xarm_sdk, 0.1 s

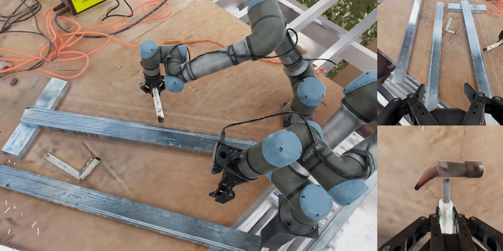R 709 -220 74, -1 0 -100, -93 -37 1, 29. L 374 311 420, 46 -1 -89, -2 -100 0, 88. Camera 393 636 1287, 9 -50 -86, -99 -17 0
right.set_servo_cartesian([709.3, -219.6, 73.7, 179.5, 0.1, -68.1])
right.set_gripper_position(283)
left.set_servo_cartesian([373.9, 311.0, 419.8, 180.0, -27.4, -0.9])
left.set_gripper_position(850)

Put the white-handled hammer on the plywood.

right.set_servo_cartesian([711.5, -219.2, 94.4, 179.8, 0.0, -68.1])
right.set_gripper_position(2)
